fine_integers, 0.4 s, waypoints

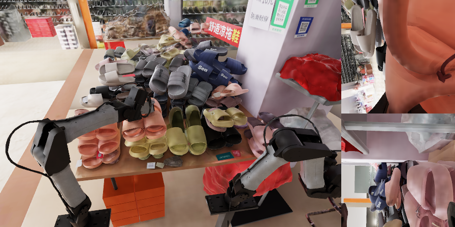R 80 -687 111, 94 -33 0, -1 -4 -100, 98. L 383 97 225, 90 13 -42, -41 -12 -90, 13. Camera -367 6 711, 80 -11 -58, -14 -99 0
7988,-68714,11110,-10648,14351,-14816,9781,38255,9657,22489,-16584,13528,-9268,1305

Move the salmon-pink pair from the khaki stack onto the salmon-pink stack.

7978,-68721,11109,-10649,14355,-14831,9818,38900,10091,31548,-16014,13061,-9430,0
